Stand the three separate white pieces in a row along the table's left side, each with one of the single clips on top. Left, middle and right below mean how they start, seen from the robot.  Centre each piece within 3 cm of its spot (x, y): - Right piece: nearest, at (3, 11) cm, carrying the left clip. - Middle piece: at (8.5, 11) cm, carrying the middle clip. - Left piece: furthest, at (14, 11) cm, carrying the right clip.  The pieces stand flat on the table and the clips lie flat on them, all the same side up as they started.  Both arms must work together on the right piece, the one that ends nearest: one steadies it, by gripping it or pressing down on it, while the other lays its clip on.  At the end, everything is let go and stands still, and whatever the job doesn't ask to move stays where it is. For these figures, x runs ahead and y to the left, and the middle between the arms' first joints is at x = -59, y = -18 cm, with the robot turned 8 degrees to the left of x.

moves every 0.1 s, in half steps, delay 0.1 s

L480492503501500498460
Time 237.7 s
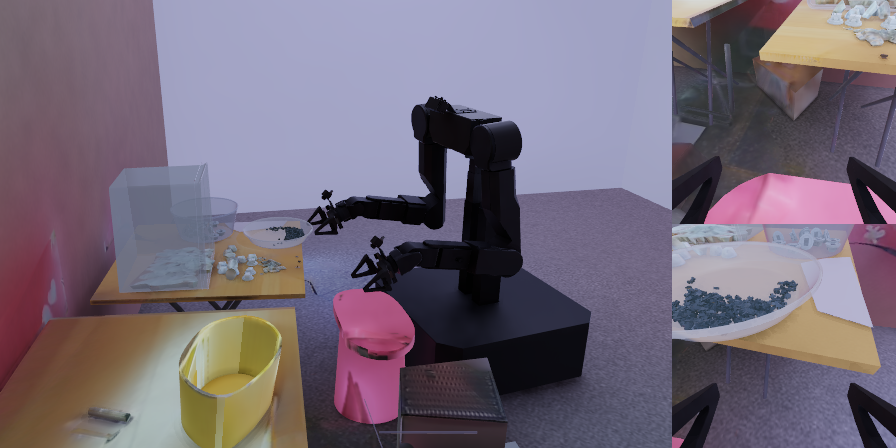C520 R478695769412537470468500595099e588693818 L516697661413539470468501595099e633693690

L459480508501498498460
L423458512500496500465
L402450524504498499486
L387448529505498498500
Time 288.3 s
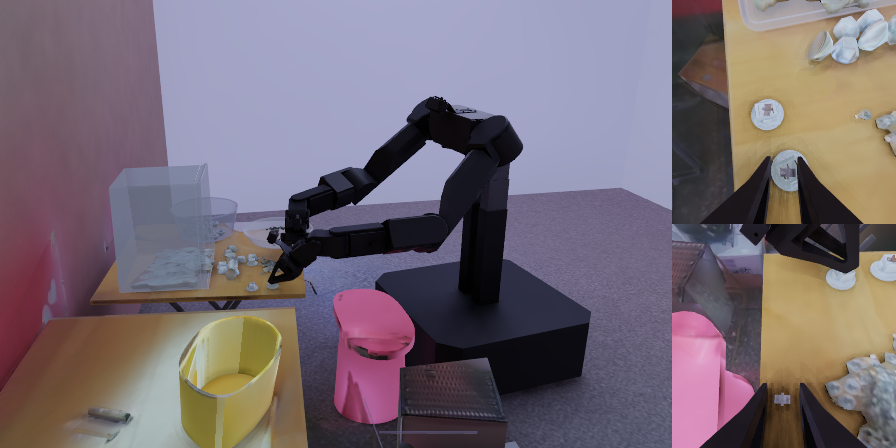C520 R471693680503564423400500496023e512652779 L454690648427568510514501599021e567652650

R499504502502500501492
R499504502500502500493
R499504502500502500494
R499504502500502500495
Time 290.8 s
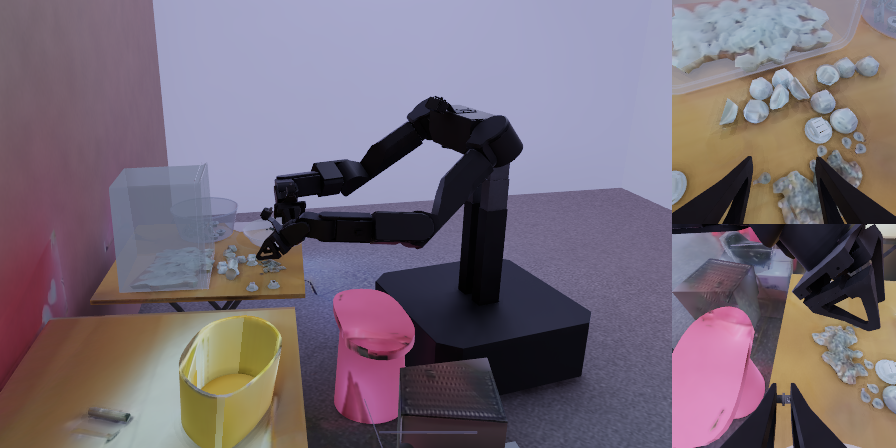C520 R467676708520551417403502477010e507649799 L444681678423560520525500597049e559654661

R484476520493498502500 L479522539
R486472503496500505500e486472514 L479528518
R490470498496500505500e486472514 L479518505
R490476505500498506500 L483512506
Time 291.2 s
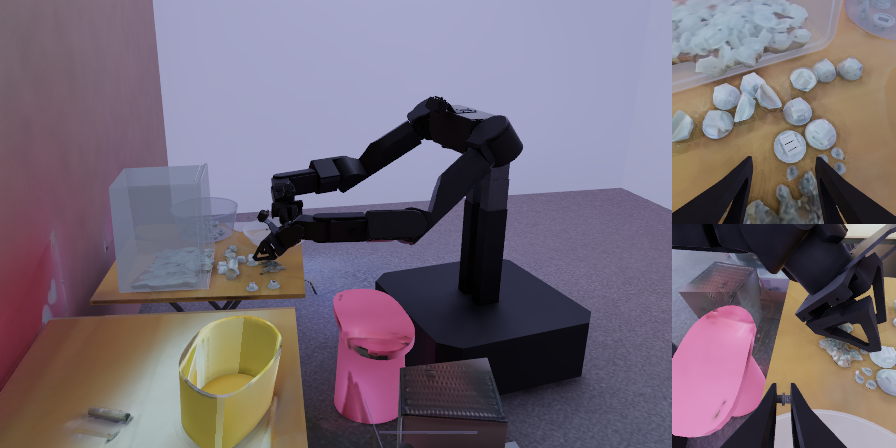C520 R466677713522550416403503476010e506647802 L440687686423560521526500597049e555654667

R492472499494500504500 L490504509
R493468495494500504500 L495498509
R495476496496498505500 L494492506
R497480497 L494490506
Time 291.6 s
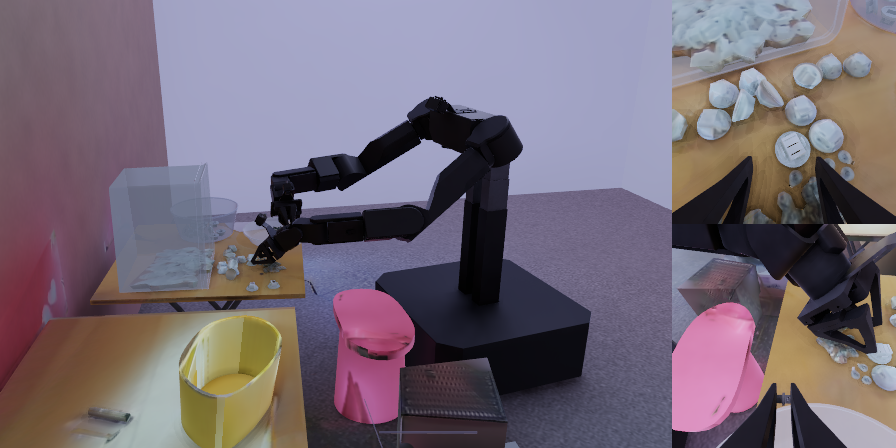C520 R465675713522549416403502476010e505645803 L439689686423561521526500597049e553652668

R497492501 L495490507
L498494506
L499496504
L499496504
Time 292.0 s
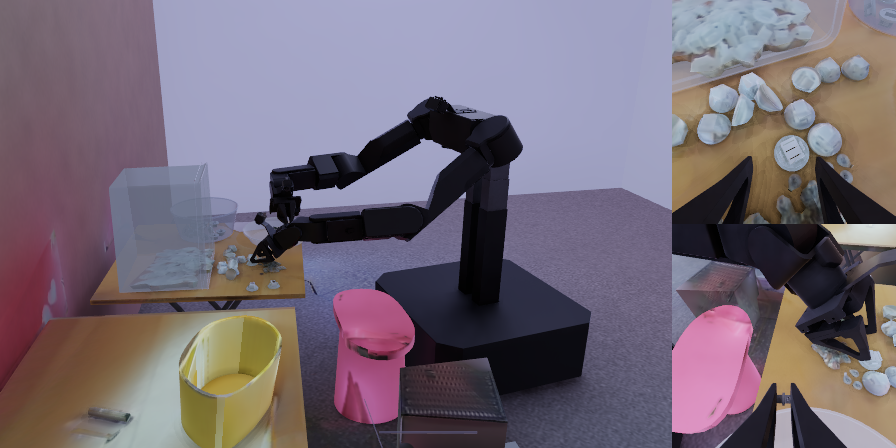C520 R464673713521549416403499476010e505644803 L439689686423561521526500596049e552652668

R503504499 L499496504
hold
hold
hold
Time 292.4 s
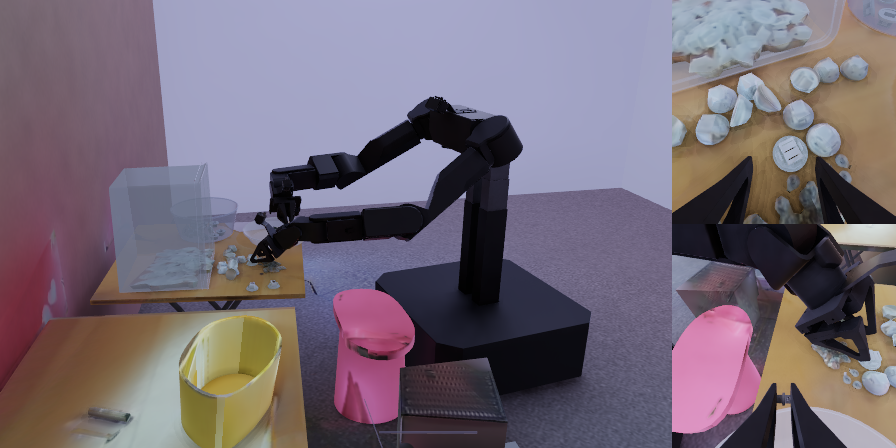C520 R464673713521549415403499476010e505644803 L439689686423561521527500596049e552651668

L492510504500500500496
L487516506
L488520509
L495522502
L497522497
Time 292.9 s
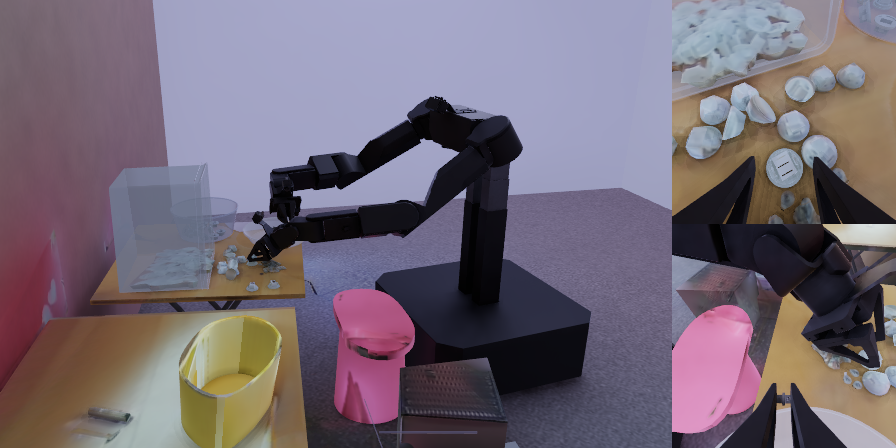C520 R464673713521549416403499476010e505644803 L436689689422559521527501596046e550649670

L496520494
L494518498
L496516499
L501518498
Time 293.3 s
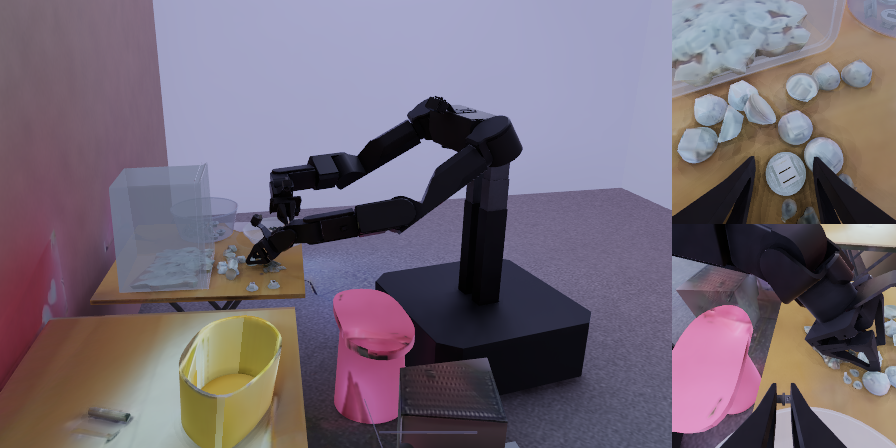C520 R464673713521549416403499476010e505644803 L435691689422559521527501596046e548647672

L503520497
L504516495
L503510497
L501506496
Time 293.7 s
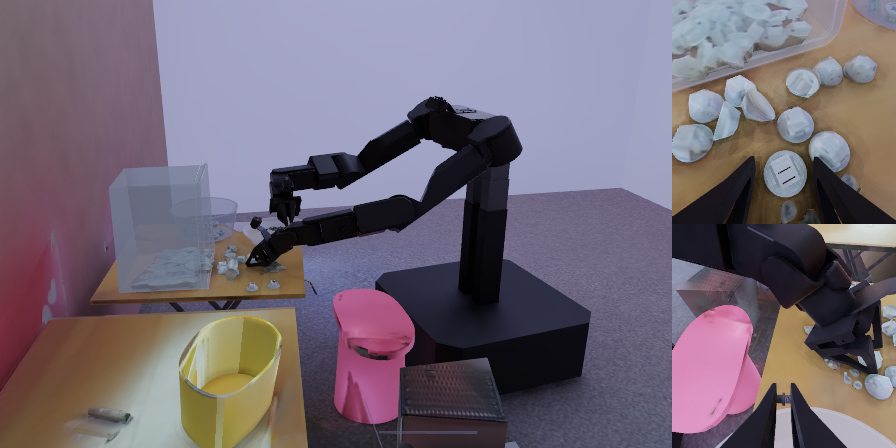C520 R464673713521549415403499476010e505644803 L435693689423560521527501596046e547646672

L501506496
L501506496
L503506499
L503506499
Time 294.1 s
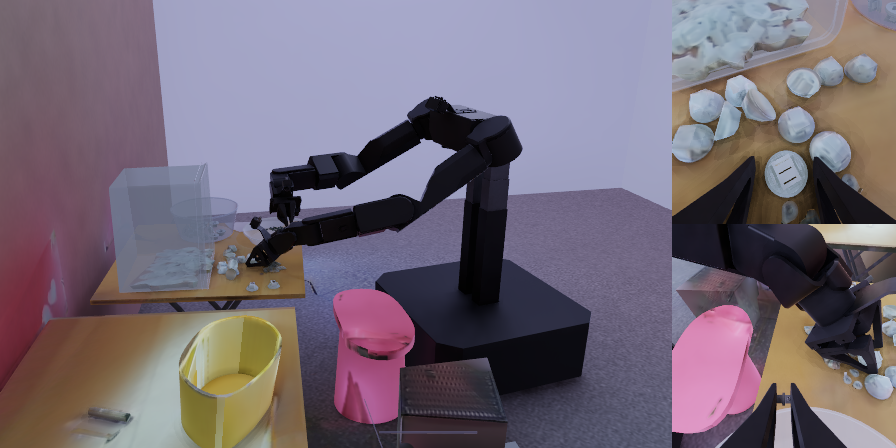C520 R464673713521549415403499476010e505644803 L434693689423560521527501596046e547646672

L503506499
L503506499
L503506499
L503506499
L503506499
L503506499
L503506499
L501504498
hold
L501504498
L502504501500500500494
L503504499500500500494
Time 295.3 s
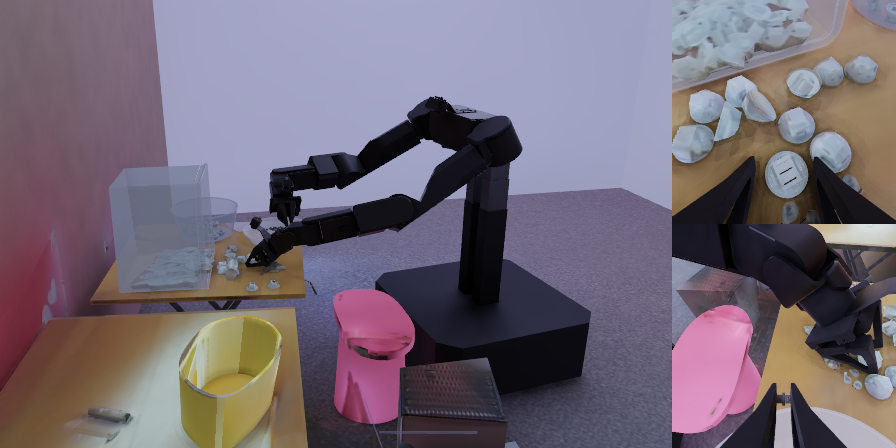C520 R464673713521549415403499476010e505644803 L434693689423560521527501596044e547646672

L501500498500500500489
L501500498500500500489
L501500498500500500489
L501500498500500500492
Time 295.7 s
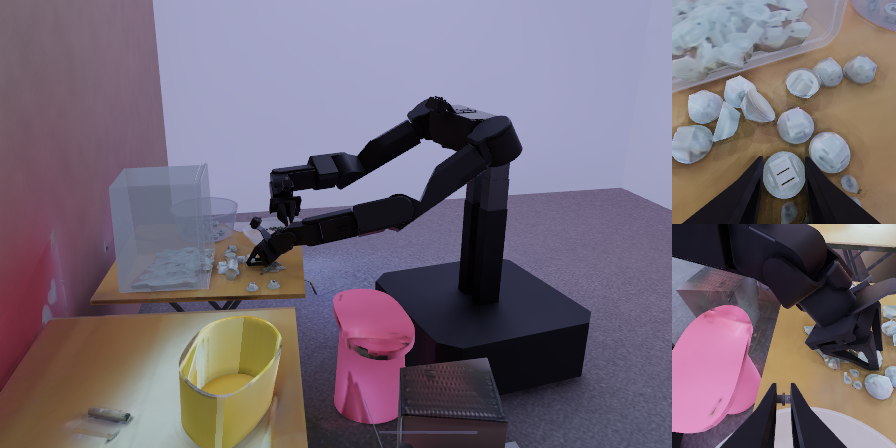C520 R464673713521549415403499476010e505644803 L434693689423560522527501596032e546646672

L501500498500500500494
L501500498500500500494
L500500500500500500505
hold
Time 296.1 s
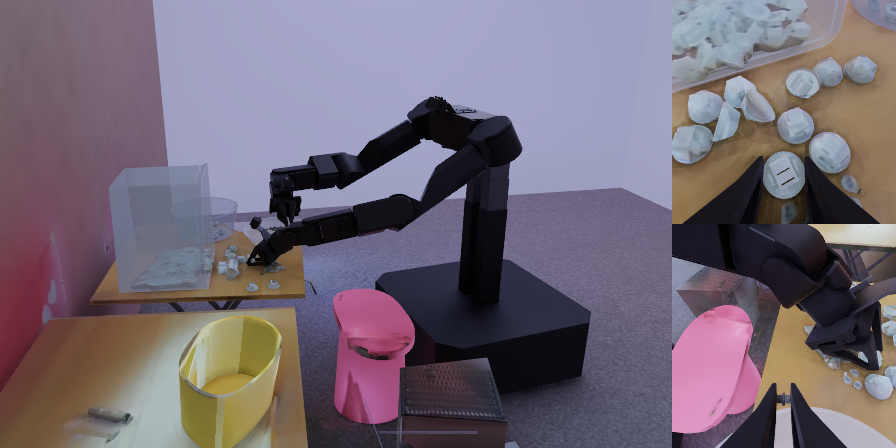C520 R464673713521549415403499476010e505644803 L434693689423560522527501596032e547646672

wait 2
L503478497
L506456494500498500500
L517442500502506505500
L523434506504514508500
L528440510504524508500
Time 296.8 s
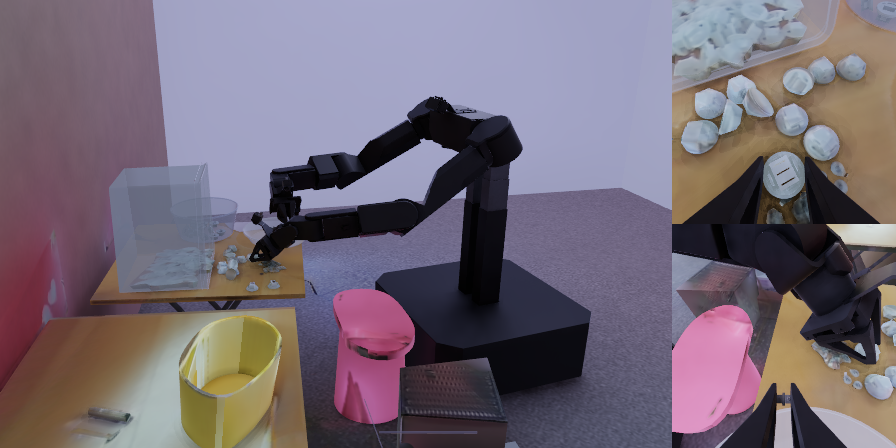C520 R464673713521549415403499476010e505644803 L438688689426563523530501595032e550648669

Re495486509 L533450514501534509500
Re492484510 L544468508500540506500
R497500509 L554480503501544503500
R490486505 L555484501499544502500
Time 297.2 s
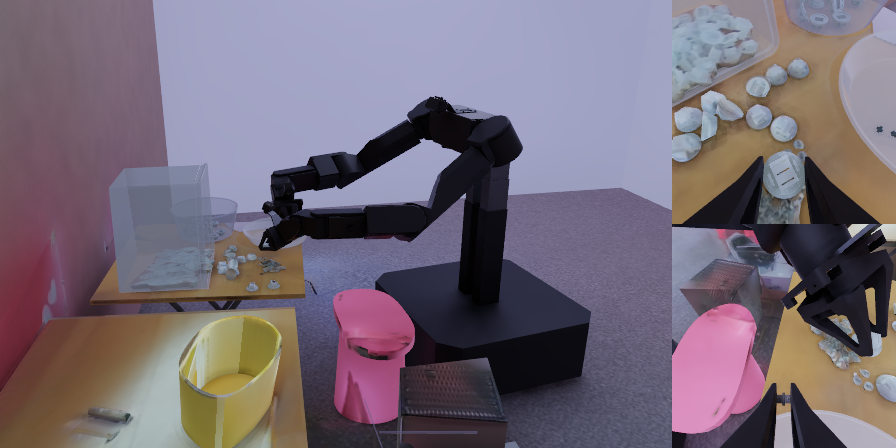C520 R465675713522550416403501475010e504643803 L447682693434561544555499584032e554649662

R494486498 L552484504499544504500
R505486474 L548480503501542504500
R514486456 L548486498499542502500
R519484441e492486469 L544492495500538500500
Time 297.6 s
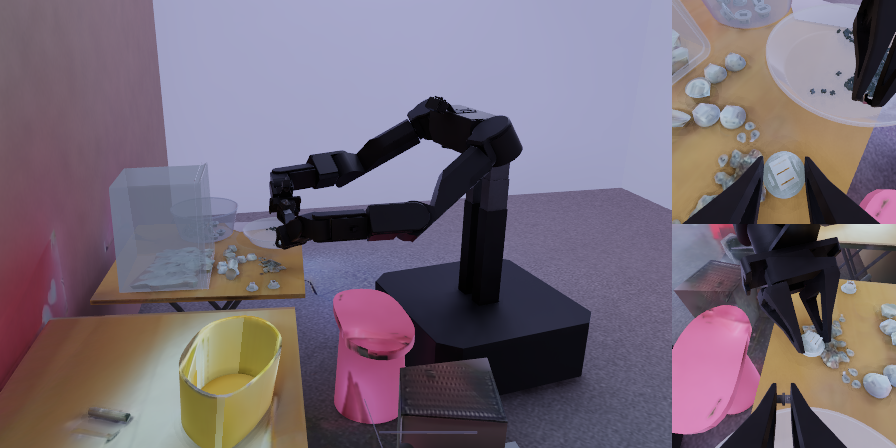C520 R463673712519550416403500477010e504642803 L460681697452559565581500559032e555644657

R526486429e492484457 L536494494496532499500
R522500440 L525492496498522499500
R517512453 L514492497500514500500
R509520476 L504492495499508502500
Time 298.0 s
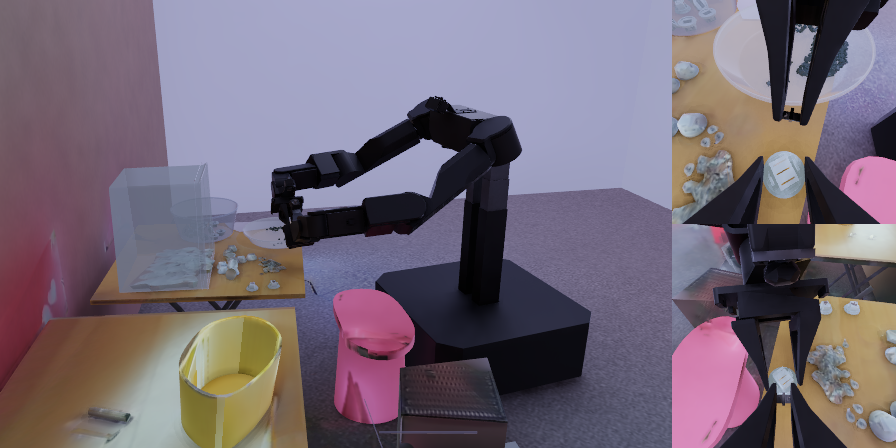C520 R467670701521548415403498476010e503640798 L468681699468560574592500540032e552638656

R503516491 L498490495
R499512497 L495486496
R501512498 L496486499
R501510496 L494486498
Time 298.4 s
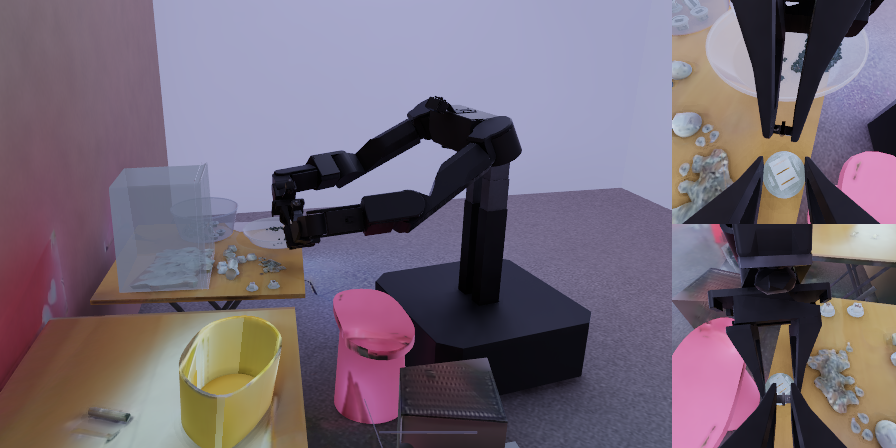C520 R467671700521549415403499475010e503640796 L468681698470560574593500538032e552636655

R501510496 L494486500
R501508496 L496488499
R501504496 L498496499
hold
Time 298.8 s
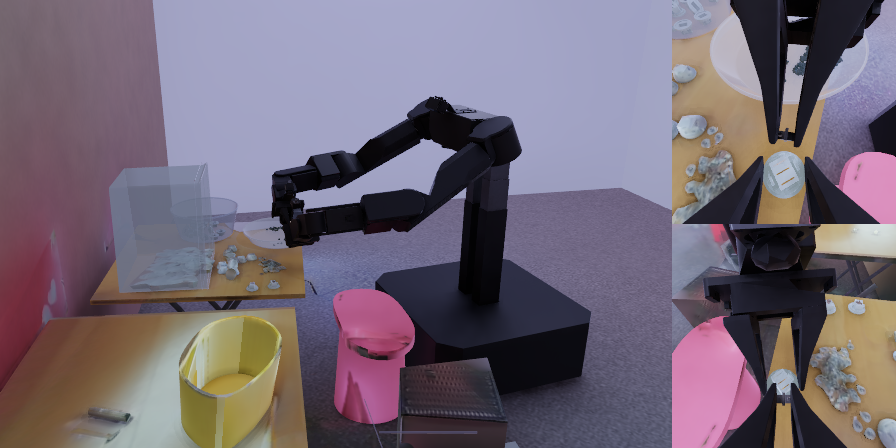C520 R467672700521549415403500476010e503640796 L468680698470560574593501538032e551636655

hold
hold
hold
R504504495
R505508493
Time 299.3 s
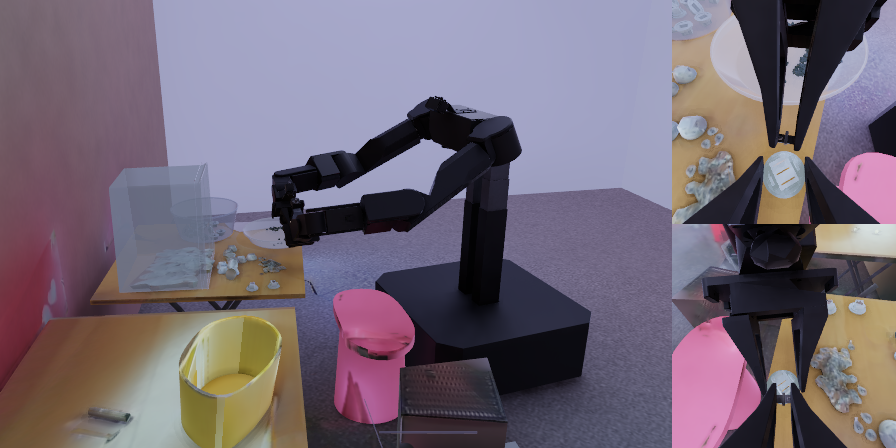C520 R467672699521549415403500476010e503640795 L468680698470560574593500538032e551636655

R507510492
R507514492
R506514489
R505512493
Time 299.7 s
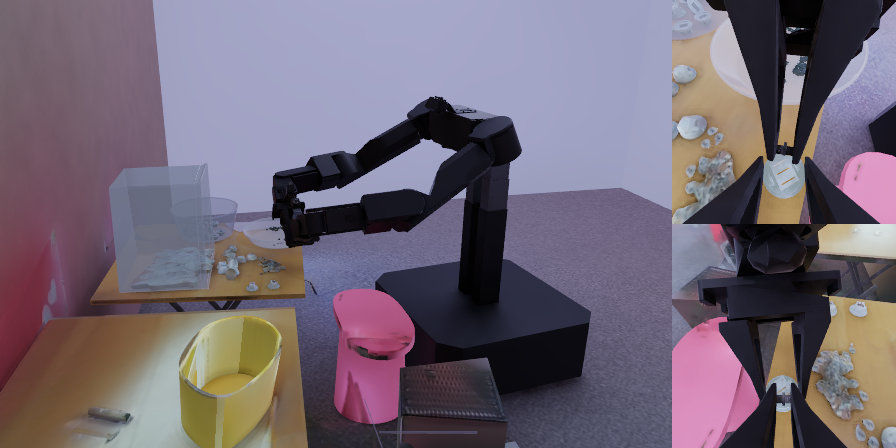C520 R468673697521549415403499476010e503640794 L468680698470560574593501538032e551636655

R504512495
R501514496
R503516499
R504516499
